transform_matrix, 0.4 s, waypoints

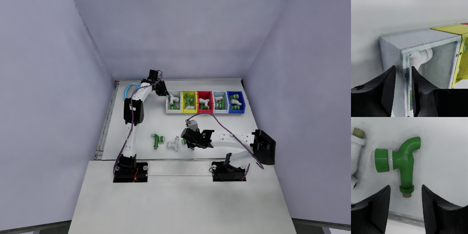R 152 -82 71, 54 14 -83, 28 -96 1, 44. L 550 93 80, 45 -50 -74, -3 -84 54, 22. Camera -197 32 965, 52 -1 -86, -1 -100 0
right matrix: 0.798 0.277 0.536 0.152 0.236 -0.961 0.144 -0.082 0.554 0.012 -0.832 0.071; gripper: 0.044
left matrix: 0.894 -0.033 0.447 0.550 0.217 -0.841 -0.496 0.093 0.393 0.541 -0.744 0.080; gripper: 0.022

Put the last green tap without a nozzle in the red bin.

right matrix: 0.799 0.277 0.534 0.153 0.228 -0.961 0.157 -0.077 0.557 -0.004 -0.831 0.026; gripper: 0.045
left matrix: 0.894 -0.028 0.448 0.551 0.220 -0.843 -0.491 0.095 0.391 0.537 -0.747 0.077; gripper: 0.002
